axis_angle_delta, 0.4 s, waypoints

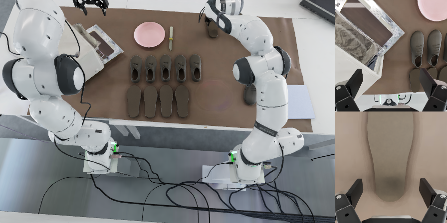R 783 -219 62, 13 2 -99, 9 -100 0, 84. L 555 409 332, -8 -3 -100, 0 -100 3, 88. Camera -180 20 1085, 33 2 -94, 6 -100 0

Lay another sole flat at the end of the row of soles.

right position: -0.1 0.1 -4.8; rotation: -0.76 0.61 0.24 0.2; gripper: 8.5
left gripper: 8.8
